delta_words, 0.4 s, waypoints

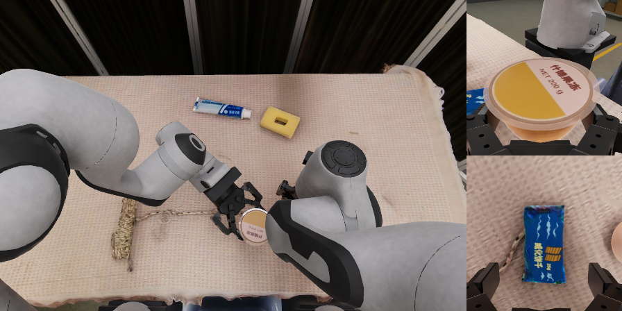R 172 741 151, 1 100 -2, 90 -2 -43, 81. L 46 753 102, 66 37 -66, -68 -7 -73, 71. Camera 828, -1 93 37, 100 1 0

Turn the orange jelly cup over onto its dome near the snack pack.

R down 1 near 1 tipaway 0 open 1 L down 48 near 5 tipaway 3 cw 2 tipright 3 close 40
